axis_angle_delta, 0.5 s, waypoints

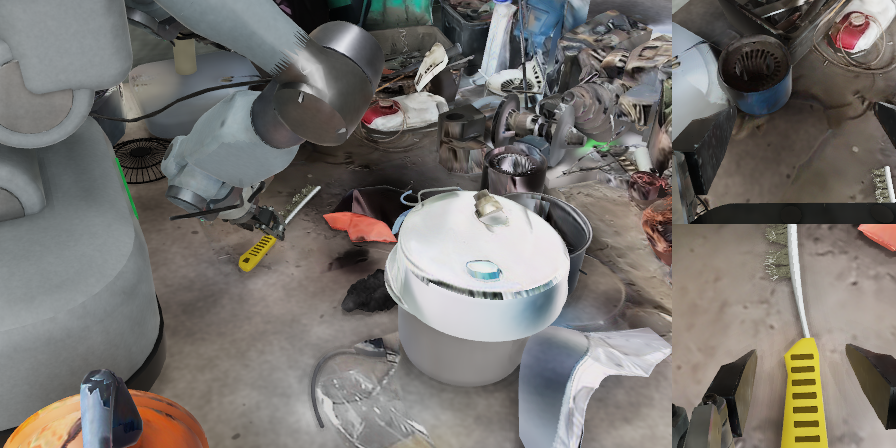R 263 50 27, 43 40 -81, 68 -73 0, 60. L 320 290 243, 61 43 -66, 58 -81 0, 86. Camera -50 -1047 904, 30 74 -60, 93 -37 0

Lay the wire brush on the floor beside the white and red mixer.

right position: -0.2 -0.2 -1.4; rotation: 0.16 0.23 0.96 0.5; gripper: 5.5
left position: 0.0 0.0 0.0; gripper: 8.6
